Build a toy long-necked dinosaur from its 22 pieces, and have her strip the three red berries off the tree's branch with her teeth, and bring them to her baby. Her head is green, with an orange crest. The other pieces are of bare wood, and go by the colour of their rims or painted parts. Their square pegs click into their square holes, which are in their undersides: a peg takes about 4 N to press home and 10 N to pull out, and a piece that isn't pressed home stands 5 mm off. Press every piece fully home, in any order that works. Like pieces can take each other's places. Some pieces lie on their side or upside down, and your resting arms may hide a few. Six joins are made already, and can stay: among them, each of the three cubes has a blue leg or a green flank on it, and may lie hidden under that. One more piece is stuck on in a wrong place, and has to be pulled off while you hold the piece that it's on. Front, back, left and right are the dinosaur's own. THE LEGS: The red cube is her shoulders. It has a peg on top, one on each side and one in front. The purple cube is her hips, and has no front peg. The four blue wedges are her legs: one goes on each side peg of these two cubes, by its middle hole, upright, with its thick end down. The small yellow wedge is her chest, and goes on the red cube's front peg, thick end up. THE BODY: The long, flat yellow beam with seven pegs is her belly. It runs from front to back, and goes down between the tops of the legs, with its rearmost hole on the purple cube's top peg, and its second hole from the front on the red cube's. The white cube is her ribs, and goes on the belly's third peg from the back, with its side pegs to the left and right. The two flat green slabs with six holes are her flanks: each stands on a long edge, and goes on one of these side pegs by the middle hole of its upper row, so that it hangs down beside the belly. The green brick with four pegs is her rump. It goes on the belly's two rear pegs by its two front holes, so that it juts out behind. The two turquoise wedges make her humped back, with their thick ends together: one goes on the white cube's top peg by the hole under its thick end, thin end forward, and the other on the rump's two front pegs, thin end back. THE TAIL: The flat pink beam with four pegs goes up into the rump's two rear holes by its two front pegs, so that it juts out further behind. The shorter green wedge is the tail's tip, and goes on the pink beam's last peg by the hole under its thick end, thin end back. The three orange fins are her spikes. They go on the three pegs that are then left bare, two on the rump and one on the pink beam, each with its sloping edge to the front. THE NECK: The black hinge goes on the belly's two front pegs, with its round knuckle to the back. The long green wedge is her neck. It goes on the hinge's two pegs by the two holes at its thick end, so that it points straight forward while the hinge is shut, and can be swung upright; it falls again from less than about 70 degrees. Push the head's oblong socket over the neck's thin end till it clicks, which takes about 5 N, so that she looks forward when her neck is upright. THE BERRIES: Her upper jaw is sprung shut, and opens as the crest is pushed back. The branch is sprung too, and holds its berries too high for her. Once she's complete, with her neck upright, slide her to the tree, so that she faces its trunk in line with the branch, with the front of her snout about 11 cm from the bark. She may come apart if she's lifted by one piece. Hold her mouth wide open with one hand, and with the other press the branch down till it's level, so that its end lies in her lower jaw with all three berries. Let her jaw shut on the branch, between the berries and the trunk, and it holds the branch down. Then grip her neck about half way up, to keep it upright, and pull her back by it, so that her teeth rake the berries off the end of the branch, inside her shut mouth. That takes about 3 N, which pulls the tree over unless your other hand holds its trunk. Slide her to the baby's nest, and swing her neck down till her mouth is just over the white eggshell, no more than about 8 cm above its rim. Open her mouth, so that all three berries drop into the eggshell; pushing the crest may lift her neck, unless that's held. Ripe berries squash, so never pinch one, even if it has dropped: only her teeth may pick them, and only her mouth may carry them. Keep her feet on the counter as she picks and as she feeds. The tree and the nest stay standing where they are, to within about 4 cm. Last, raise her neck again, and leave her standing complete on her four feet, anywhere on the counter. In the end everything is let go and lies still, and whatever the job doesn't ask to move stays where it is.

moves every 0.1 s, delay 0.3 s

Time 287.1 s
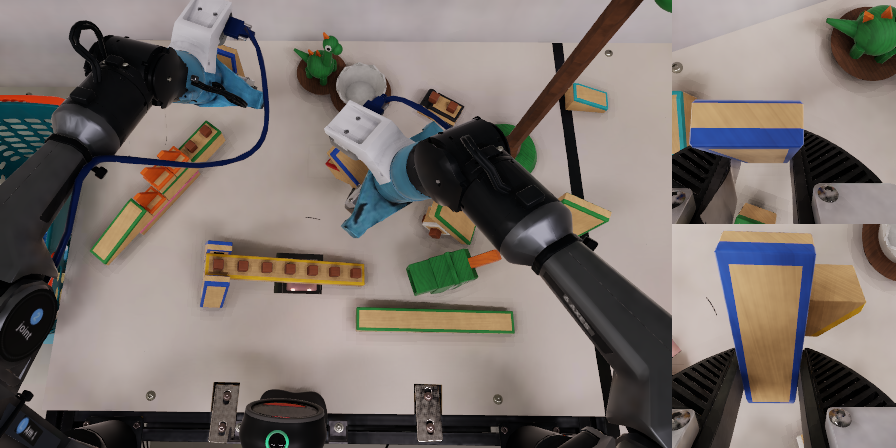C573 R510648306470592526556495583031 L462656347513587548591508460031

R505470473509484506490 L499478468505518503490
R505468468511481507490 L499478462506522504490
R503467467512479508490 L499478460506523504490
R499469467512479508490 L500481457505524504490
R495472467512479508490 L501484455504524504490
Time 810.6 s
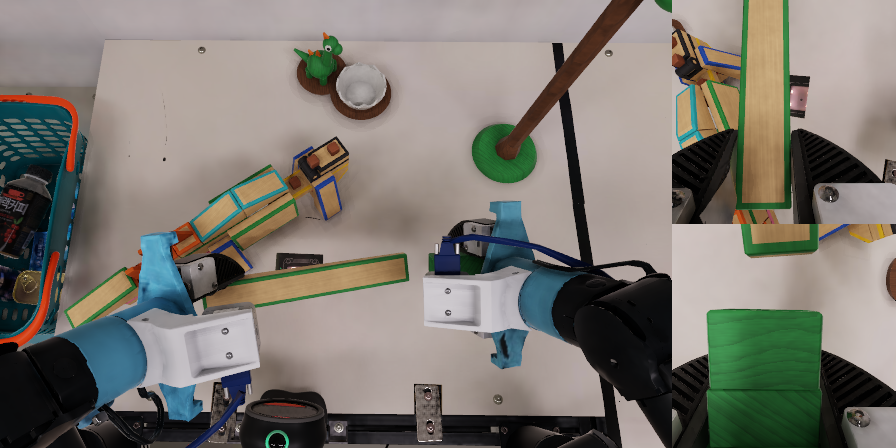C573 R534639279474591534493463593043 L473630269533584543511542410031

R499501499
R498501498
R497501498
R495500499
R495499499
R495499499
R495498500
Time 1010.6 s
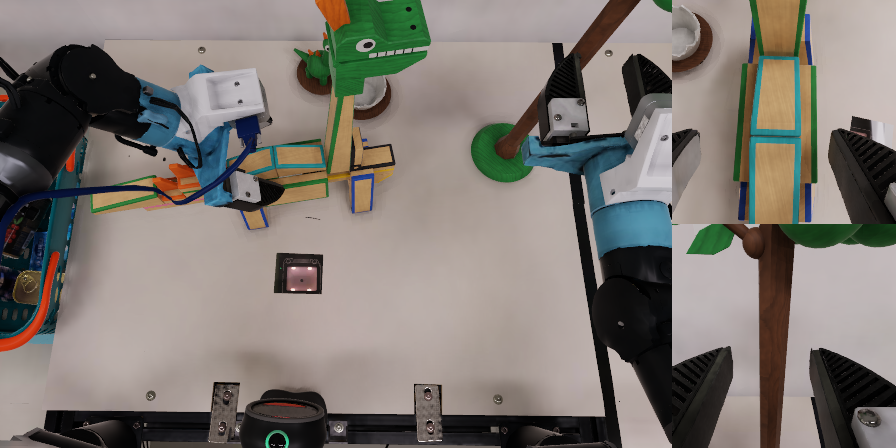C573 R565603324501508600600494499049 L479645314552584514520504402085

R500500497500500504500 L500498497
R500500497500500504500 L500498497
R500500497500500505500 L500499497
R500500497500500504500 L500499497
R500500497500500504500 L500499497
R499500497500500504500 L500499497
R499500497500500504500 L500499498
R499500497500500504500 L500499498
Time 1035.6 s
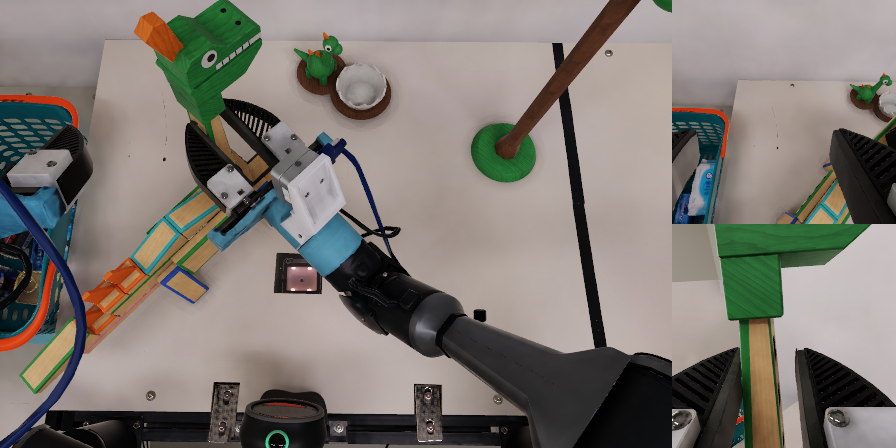C573 R469609313430479568564522573030 L431597300496560580600503502087

R518510519485500512500
R518512518485499512500
R517515518484499512500
R517517518484499512500
R515518516485499512500
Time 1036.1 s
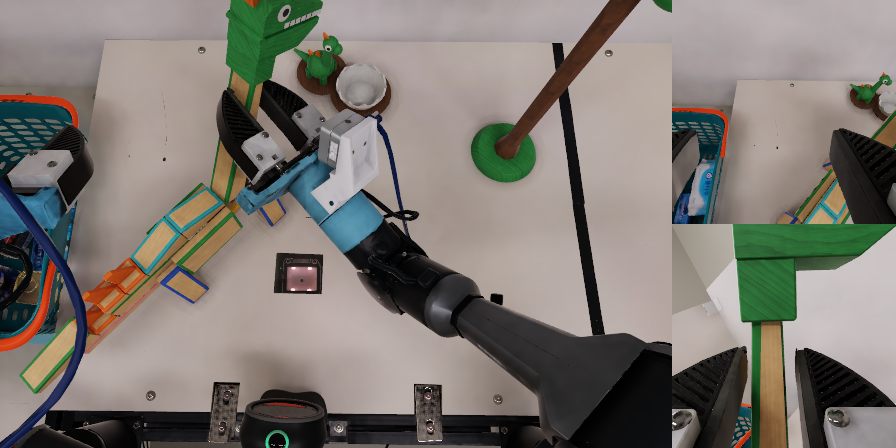C573 R475611321433480572558547567030 L431597300496560580600503502087

R515519515485499511500
R514519514485499511500
R513519513485499512500
R513520512485500512500
R512521512486500512500
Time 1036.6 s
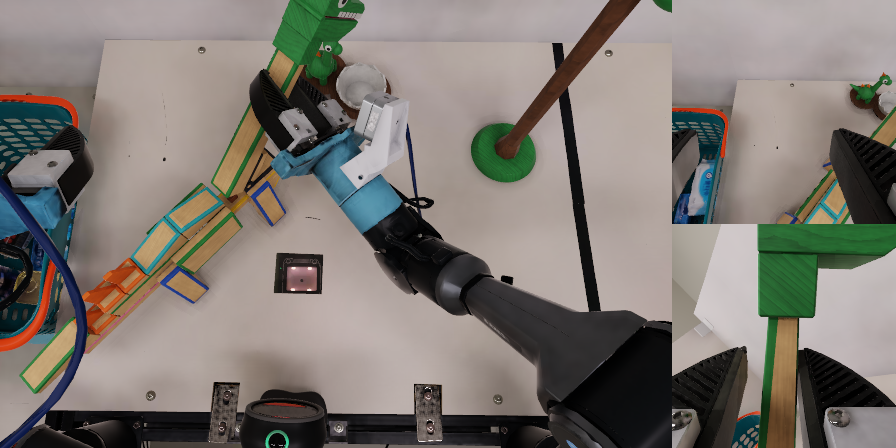C573 R482617328437484575547570555030 L431597300496560580600503502087

R511522511486500512500
R510522510485500512500
R509521509485500511500
R509521508485500511500
R508523508483500509500
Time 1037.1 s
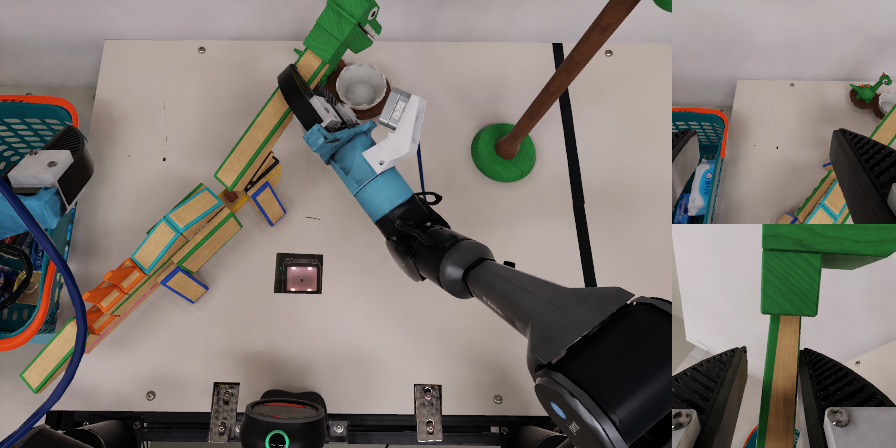C573 R488626334440489580533587537030 L431597300496560580600503502087

R506524507482500508500
R505525506481501506500
R503521506482501505500
R502515505486501503500
R501511504489501502504
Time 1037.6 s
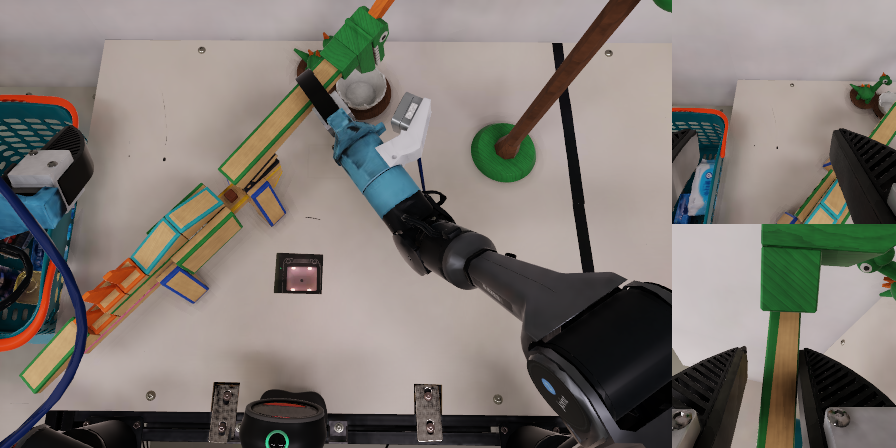C573 R491635337442501581520597513030 L431597300496560580600503502087

R501507503491500502500
R500503502494500502500
R500502502495500502500
R500502502495500501500
R501504502494500501500
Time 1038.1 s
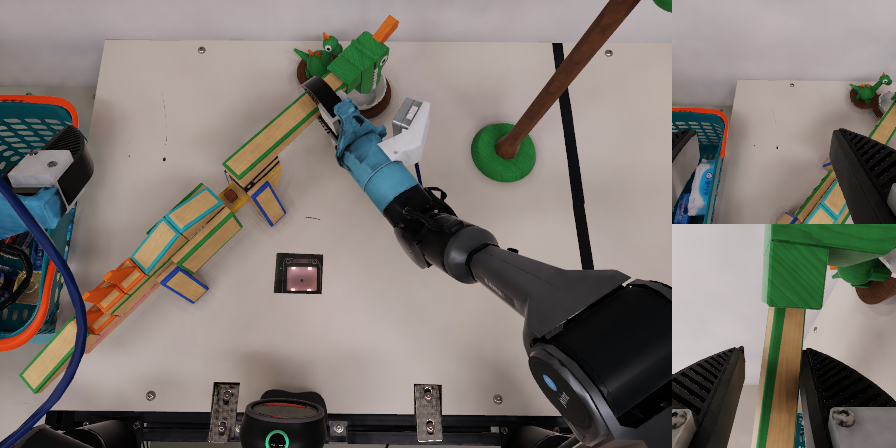C573 R491642339443514581516599494033 L431597300496560580600503502087

R502506502495500500500
R503506501497500499500
R503505501
R503504501
R504504501
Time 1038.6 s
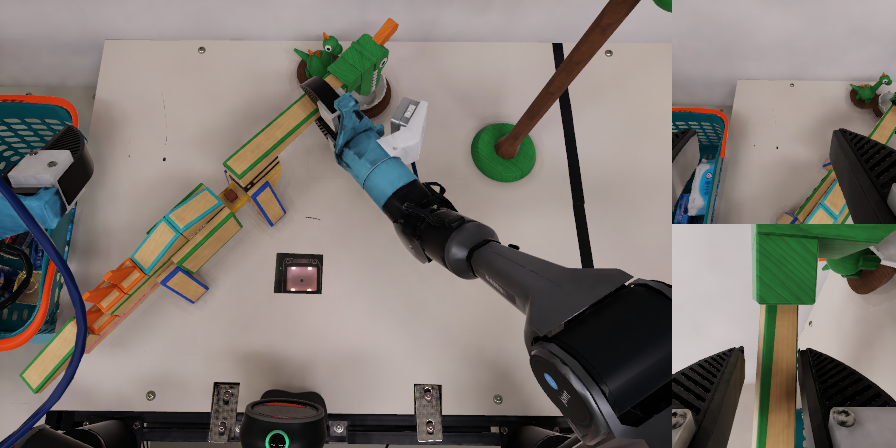C573 R491643339442517580514598489033 L431597300496560580600503502087

R504503501
R503503501
R503503501
R503503501
R503503501
R503503501
R503503501
R503503501
R502502500
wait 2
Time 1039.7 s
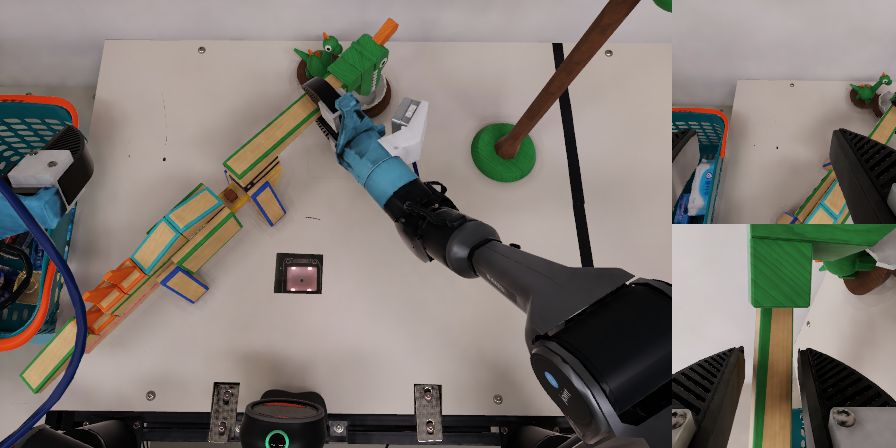C573 R491644339442518580515598489033 L431597300496560580600503502087

hold
R500499501500500500516 L513500506497506501467
R500497503501500500516 L526500512495511502467
R506495494501500500509 L535503516493516503480
R512494484 L540508516492518502500
R513494482 L532509511493515502500
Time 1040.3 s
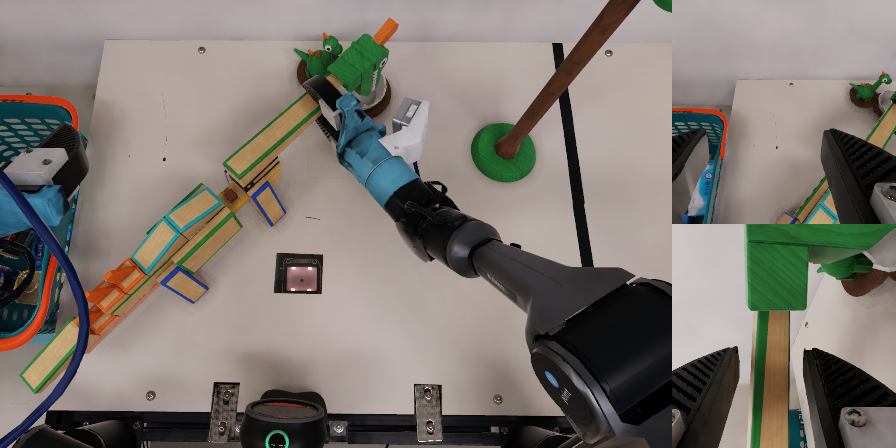C573 R491644339442518580515598489048 L434597302499561579600505498057

R515488477502500499500 L530511510494515502500
R518484472504500498500 L531514511494515502500
R518483472505499497500 L530515511494514502500
R515482476508499494500 L531518511494514501500
R512481480510499491500 L532519512495514501500
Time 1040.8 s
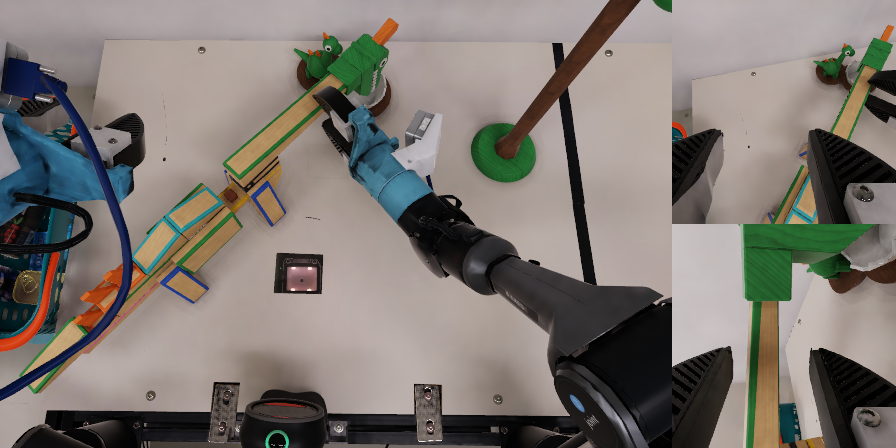C573 R498643330443520579518598488049 L449605308513572568596508473054

R510480481512498489500 L534520514496515501500
R510480482512498488500 L534521515497514500500
R509483481511498487500 L534521516497513500500
R509485481510498487500 L533521516497513500500
R506491486507499491500 L524512512499509499500
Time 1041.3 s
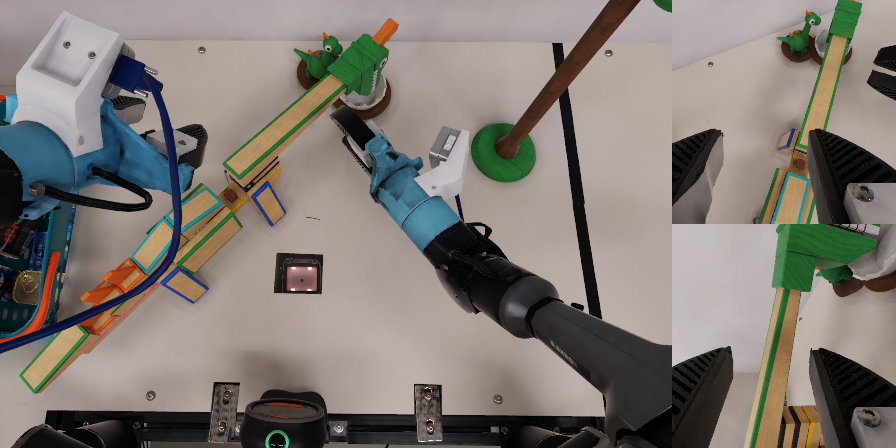C573 R503637324443518580530595500049 L460616312522579558590507457054

R506492487506499491500 L523512512499509499500
R507491486507499489500 L526514514499509499500
R509489484509499487500 L530519517498510500500
R506493488507499491500 L523513512499508499500
R506494488507499491500 L522513513499507499500
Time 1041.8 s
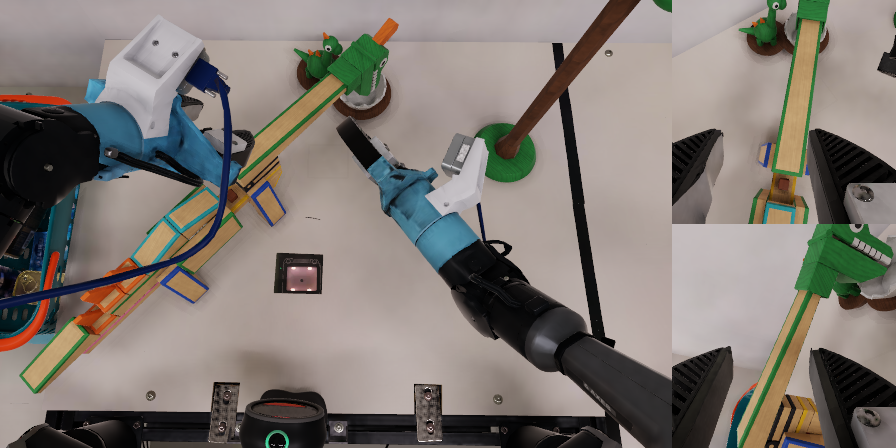C573 R506632318444517581544589511049 L470626317528582549583505444054

R507493487507499489500 L525514515499508499500
R508491485509499487500 L530518518499509499500
R506493489506499491500 L522511513500507499500
R507493488508499488500 L513501507501504498500
R509492486510499485500 L506493504
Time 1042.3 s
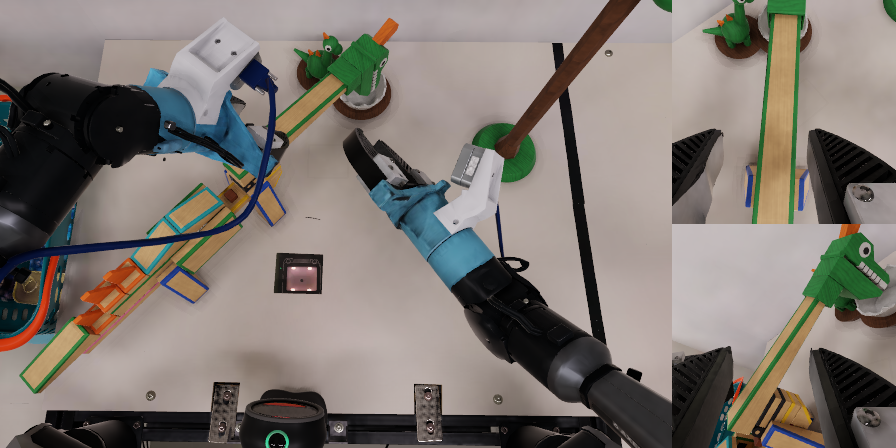C573 R509628313445517582557579522049 L479637322531585541576504435054

R511491484512499480500 L504490503502500498500
R512491485513499479500 L504491503
R512493487513499479500 L503491502
R512494488513499479500 L502493502
R511495490513499479500 L502493502
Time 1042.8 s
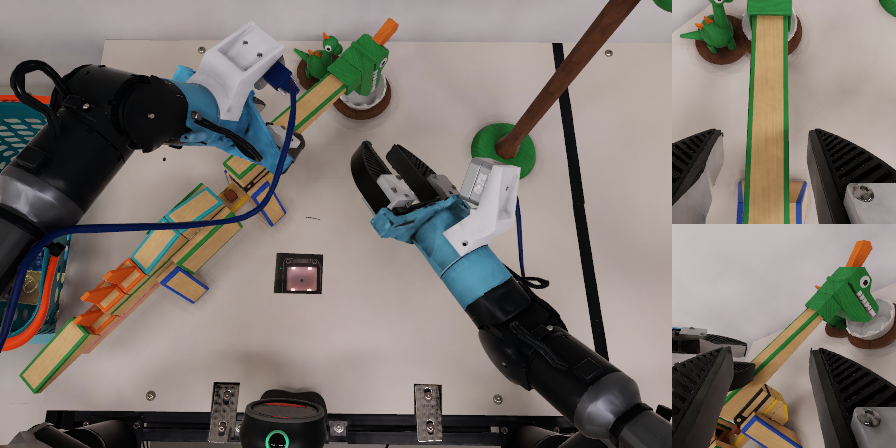C573 R512624309447516584572562533049 L482639324533586540573503432054

R511496492513499478500 L502493502
R510497494513499478500 L502493502
R510498496512499478500 L502494502
R510499498512499479500 L502494501
R509499500512499479500 L501495501
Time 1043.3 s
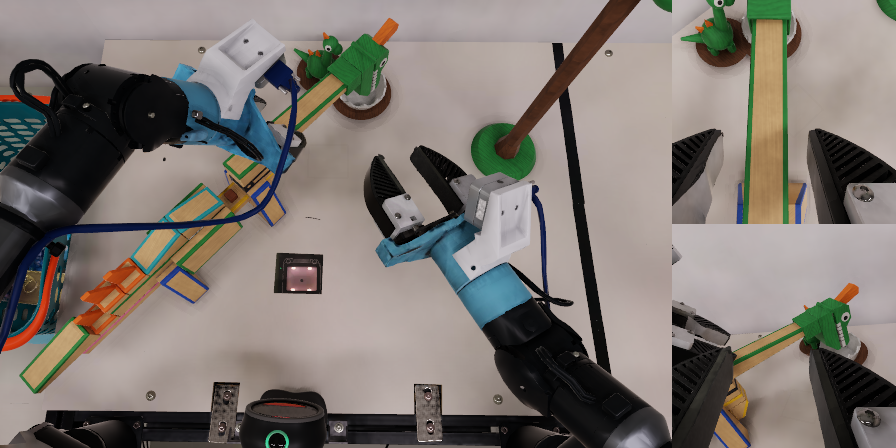C573 R517622306451516586585530543049 L482639324533586540573503432054

R510501503512499478500 L501495501
R509500505513499478500 L501495501
R509501508513499478500 L501496501
R508502510513499478500 L501496500
R507504513512499478500 L501496500
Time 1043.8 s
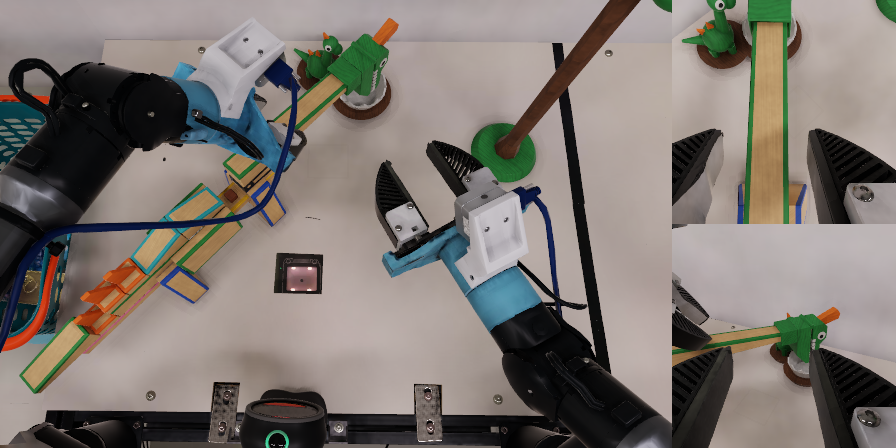C573 R520622306454516587588496548049 L482639324533585540573504432054

R506505515512499478500 L501496500
R505504519513499478500 L501496500
R504502522513499478500 L501496500
R503502525514498478500 L501496500
R503502527513498478500 L501496500
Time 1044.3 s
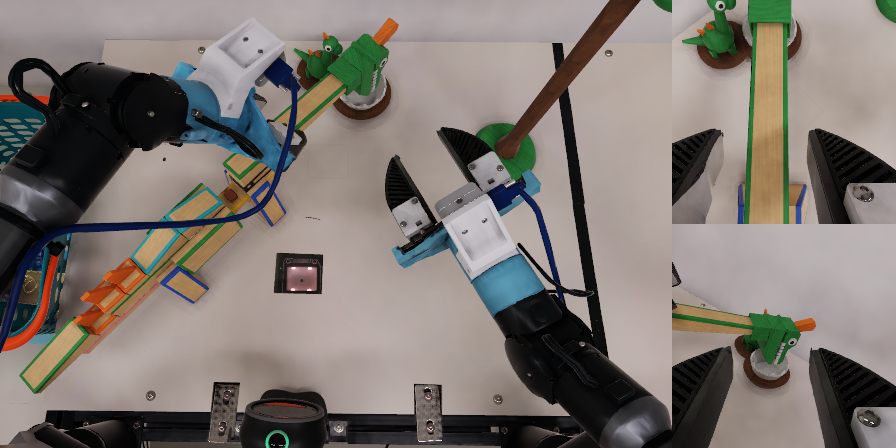C573 R523625312457517589580462546049 L482639324533585540573504432054

R502504530513498478500 L501497500
R501504532513498478500 L501497500
R501505535513498478500 L501497500
R501506537512498478500 L501497500
R500507539512498479500 L501497500
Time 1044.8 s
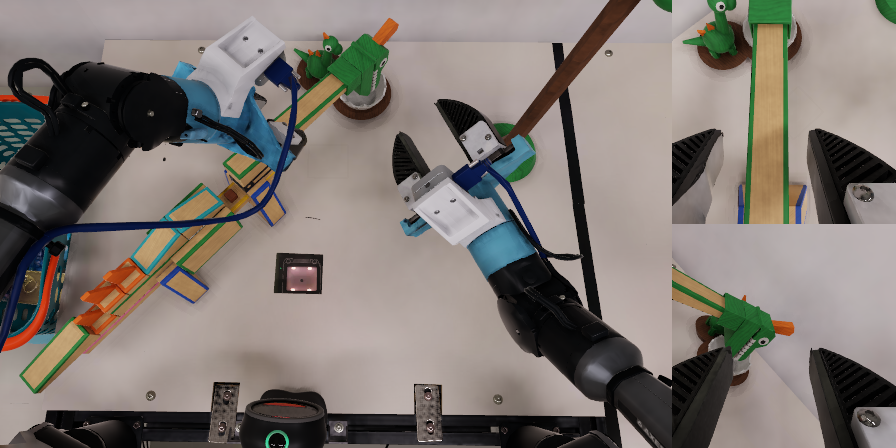C573 R525629323460516590561431539049 L482638324533585540574503432054

R499508541511497479500 L500497500
R499504529508498486500 L500497500
R499504529508498487500 L500498500
R498505531508498487500 L500498500
R498505532508498487500 L500498500
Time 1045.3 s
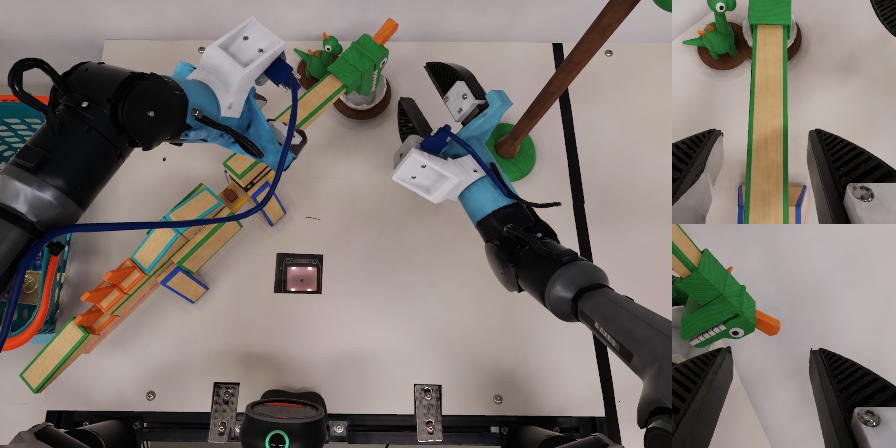C573 R525634339462516591535411531049 L482638324533585541574503432054

R498504527507498489500 L500498500
R498502522505498491500 L500498500
R499502519504499493500 L500498500
R499502515503499495500
R500504512502500496500
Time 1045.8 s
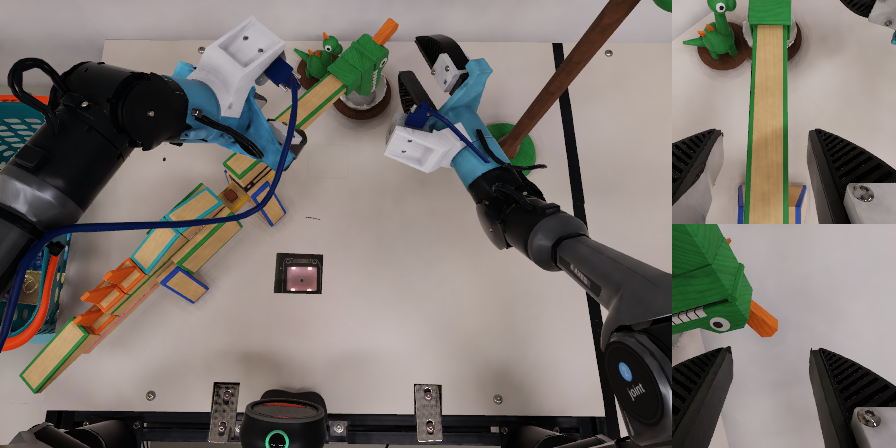C573 R524637350462515591518405523049 L482638324533585541574503432054

R500504510501500496500
R500503510501500496500
R500503510501500497500
R500503509501500497500
R500503507
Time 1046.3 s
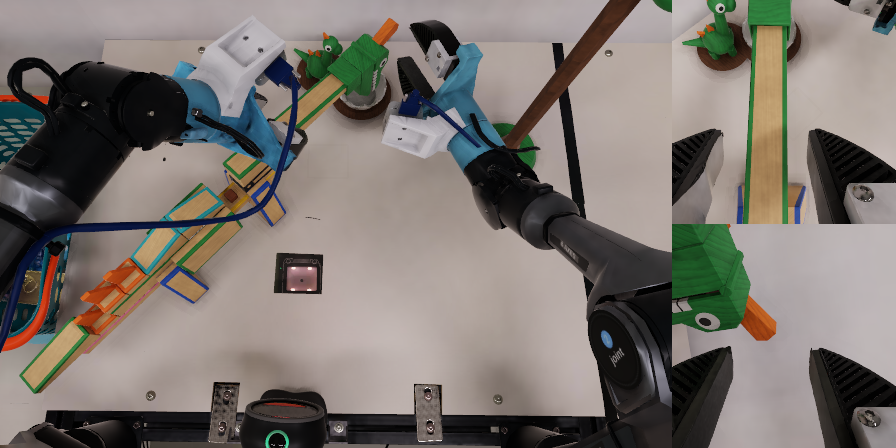C573 R524638356462514591511403520049 L482638324533585541574503432054

R500502504
R500501502
hold
hold
R497501509 L505509505
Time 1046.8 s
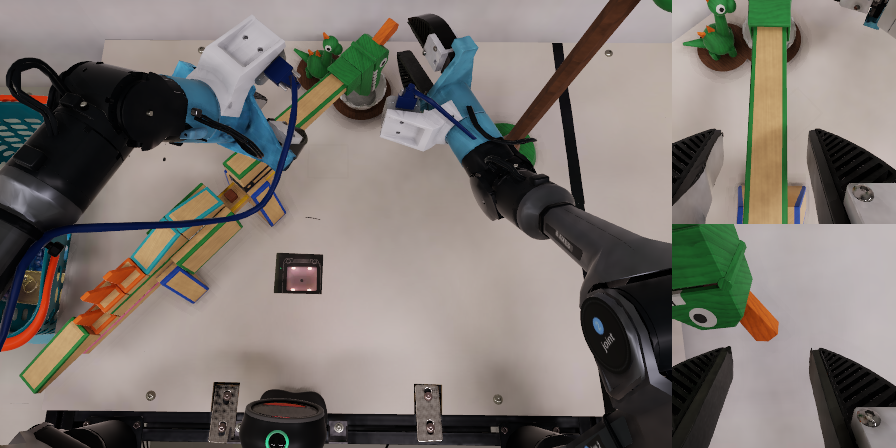C573 R524639358462515591508402519049 L482638324534585541574503432054

R495502514 L509516509
R493502516 L511520512501500500500
R494502511 L510519509
R494502510 L509516506
R493501510 L508515504
R493501510 L507515503
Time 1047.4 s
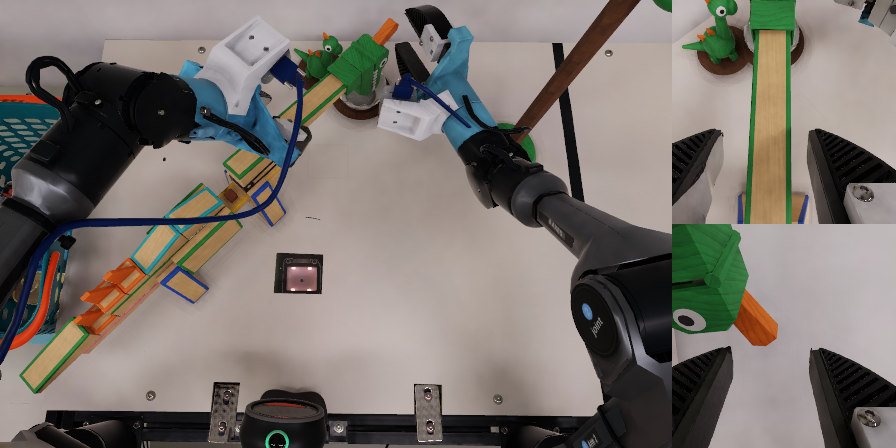C573 R523639363462515591508402519049 L484641327534584542574504433054

R493501509 L506515503
R493501508 L506514502
R493501507 L506513502
R493501507 L506512502
R494500506 L505512502
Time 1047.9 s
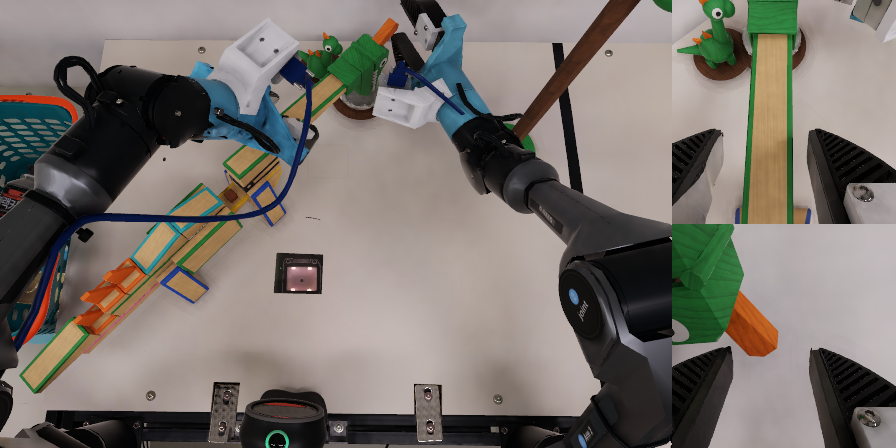C573 R522640367463515592507402519049 L486644329534584542574504433054

R495500504 L504510501
R496500501 L504508500
R496500500 L504507500500501500460
R496500499 L504507500500501500460
R496499499 L503507499499501500460
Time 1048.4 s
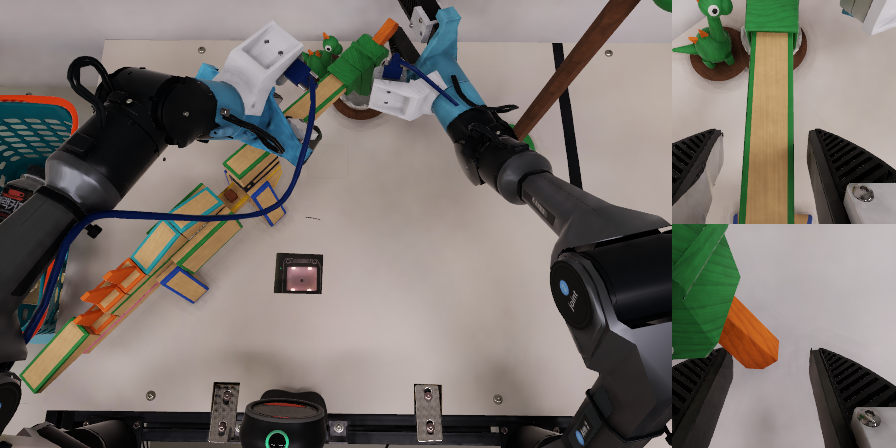C573 R521641370462515591507402519049 L486646330534584542574504433047

R497499499 L502508499499501501470
R497499499 L502508500499501501469
R497499500 L502508500499501501469
R497499500 L502508499
R497499499 L502508499
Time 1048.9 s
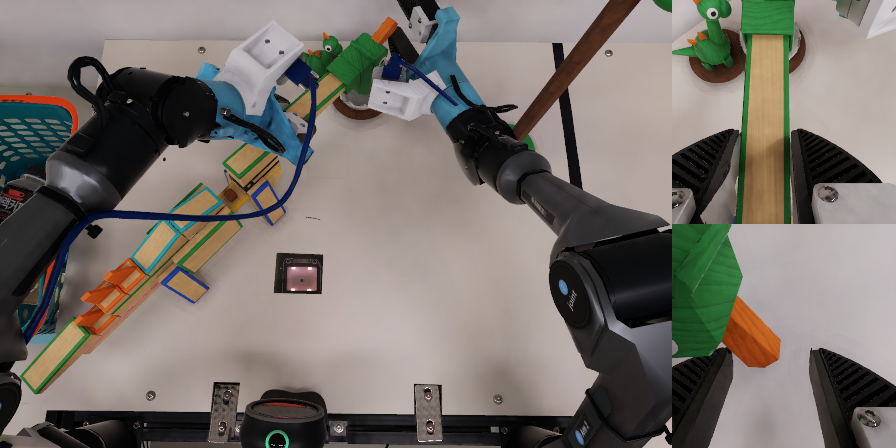C573 R520641370462515591507402519049 L487645330534584542574504433031

R497499499 L502508499
R497499499 L502508499
R497499499 L502508500
R497499499 L502507500
R497499499 L502507499
R498499499 L502507499
L502507500
L502507500
L502507500
L502507500
L502507499
L502506500
L501506500
L501506500
L501505500
L500502500500500500490
L500500500
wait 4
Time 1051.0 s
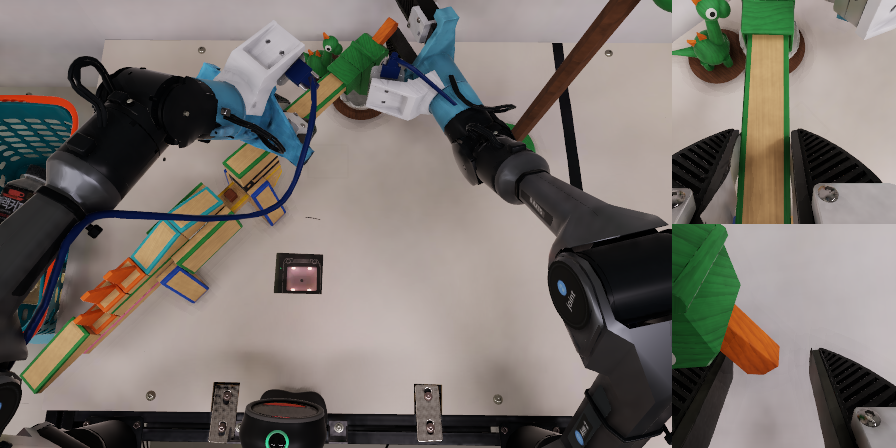C573 R520641369462515591508402520049 L487645329534584542574504433031

hold
R499495499
R498491499
R498488499502499496500
R498487499504499493500
R498485500506499488500
R496484499508498484500
R495481499509498482500
R494478499510497480500
R492475498511497479500
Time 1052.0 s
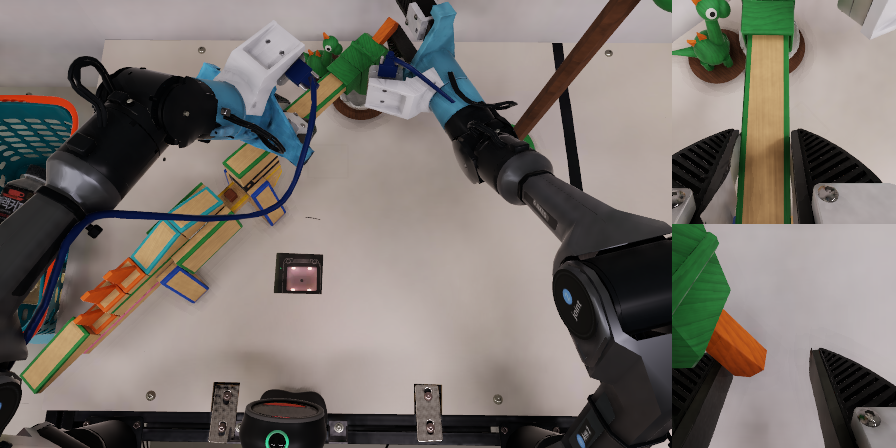C573 R519638369463516591498401517049 L487645329534584542574504433031

R490471497513497479500
R489471496513497481500
R488473495512497483500
R489476496510497487500
R489479496508497490500
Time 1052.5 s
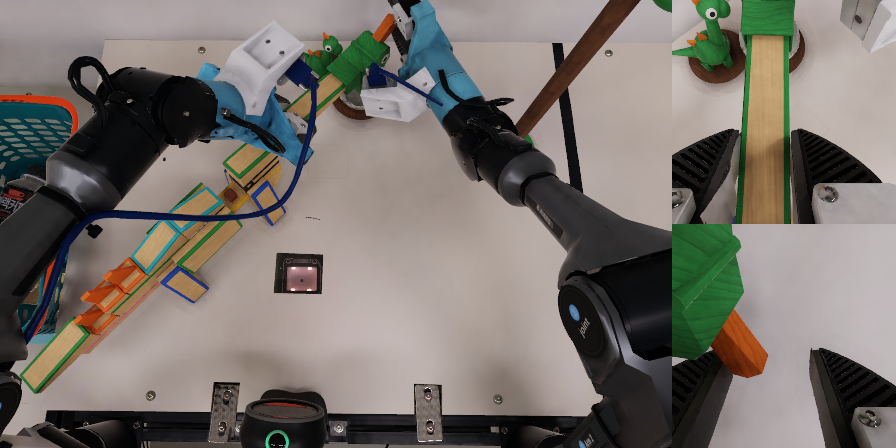C573 R518634367464518592470405507049 L487645329534584542574504433031

R491483497506498494500
R492485498505498497500
R493486499504498499500
R493487499504498499500
R493487499504498499500
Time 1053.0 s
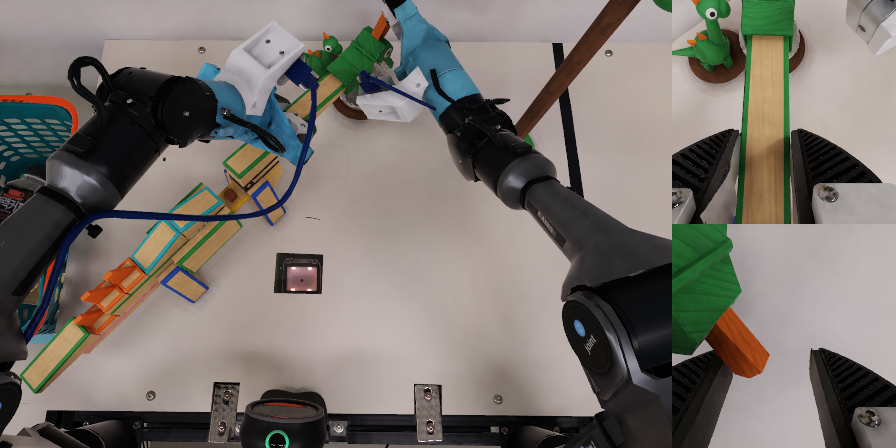C573 R516631366464517592458409500049 L487645329534584542574504433031

R493487499504499500500
R493487499504498499500
R493487499504498499500
R493487499503498500500
R494487499503499500500
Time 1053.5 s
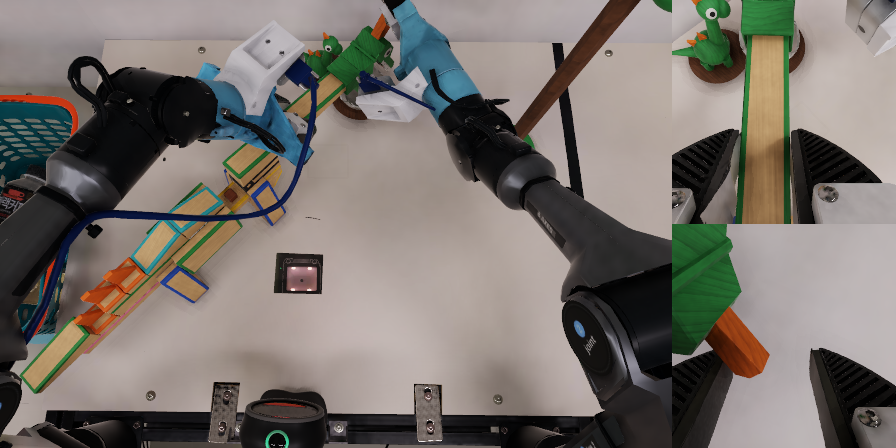C573 R516631366465517592457410500049 L487645329534584542574504433031

R494487499503499500500
R493487499504498500500
R493487500504498500500
R493488500504498500500
R494487499504498500500
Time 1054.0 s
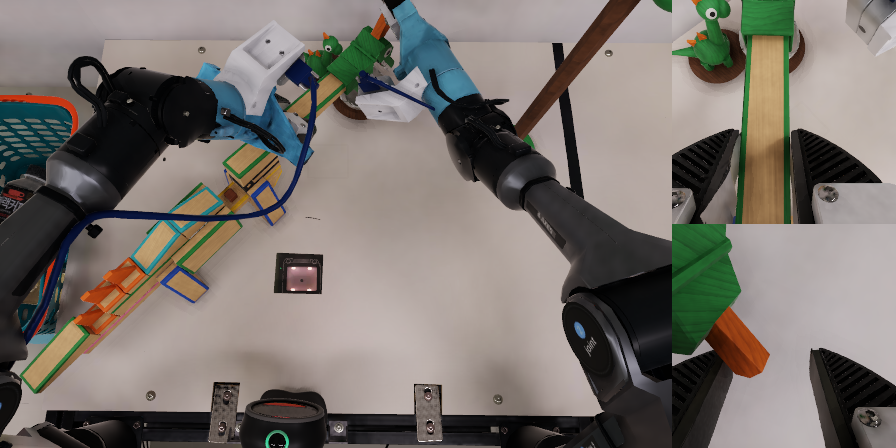C573 R516630366465517592457410500049 L487645329534584542574504433031

R495489501503499502500
R496490502502499505500
R499493503500499510500
R501496505498500513500
R502501507497500517500
R504504508496501520500
R504506507496501521500
R504506506495501521500
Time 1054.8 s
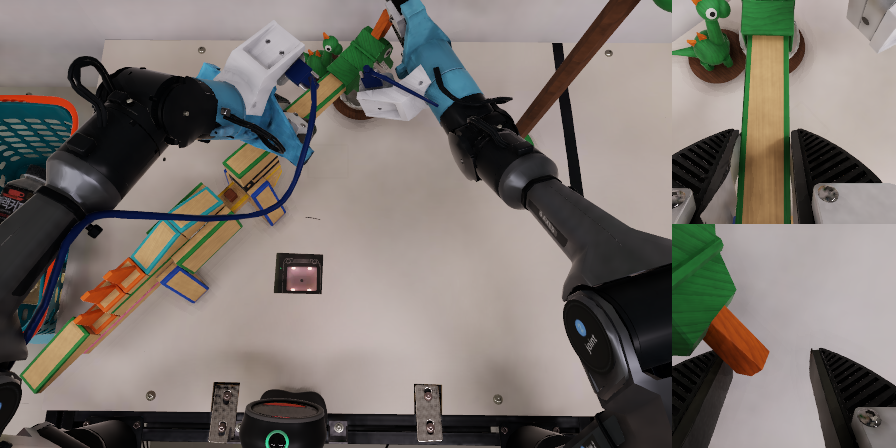C573 R518632367464518592472404507049 L487645329534584542574504433031

R503505505496501520500
R502505504496501519500
R501505503497501516500
R500504502498500514500
R500506502500500508500
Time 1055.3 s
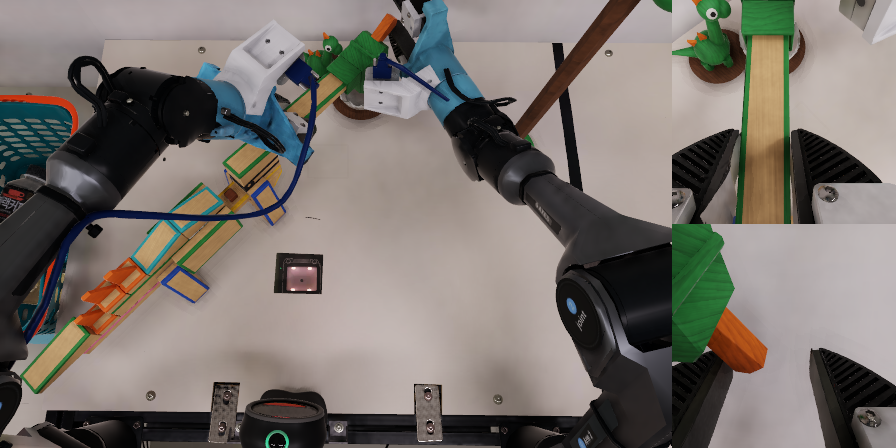C573 R519637369463518591497402518049 L487645330534584542574504433031

R501509502501499504500
R507507488 L500500500500500500523
R513504474 L500500500500500500523
R514501473 L500500500500500500519
R512488470501500503500 L499496500
